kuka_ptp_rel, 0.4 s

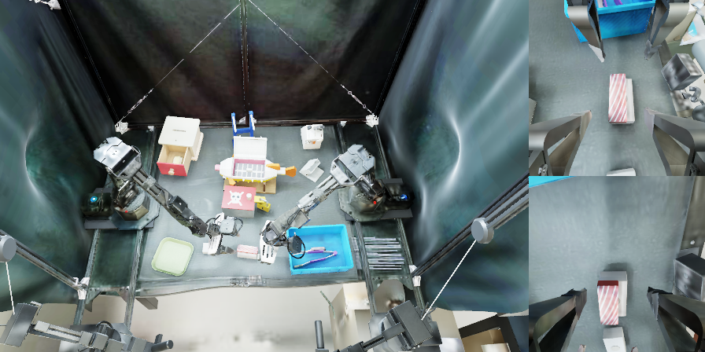R joints 31 21 3 -9 56 -134, -220 -40 66, 3 20 -98, -98 18 1, 58. L joints -32 8 36 80 16 -95, -192 53 73, -12 -71 -70, -98 18 -1, 58. Camera -690 -14 1340, 53 -3 -85, -4 -100 1

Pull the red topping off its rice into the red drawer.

R: PTP_REL {A1 -1.81, A2 4.06, A3 -4.05, A4 0.31, A5 -0.21, A6 -1.83}
R: GRIP(58.0)
L: PTP_REL {A1 0.31, A2 3.47, A3 -1.49, A4 7.21, A5 -0.34, A6 -7.41}
L: GRIP(58.2)
